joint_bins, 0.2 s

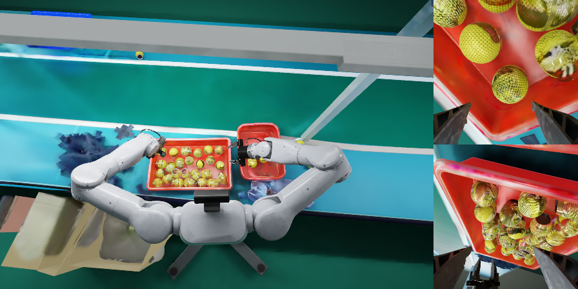R joints 30 -39 -70 -115 -129 13 -15, 339 -89 161, 12 71 -70, -97 -7 -24, 66. L joints -21 -28 55 -104 7 3 -41, 410 311 101, 26 0 -97, -74 64 -20, 64. Camera -14 -18 1310, 34 0 -94, -3 -100 -1

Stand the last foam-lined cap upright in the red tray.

128 128 128 128 128 128 128 206 113 135 128 121 127 124 115 200
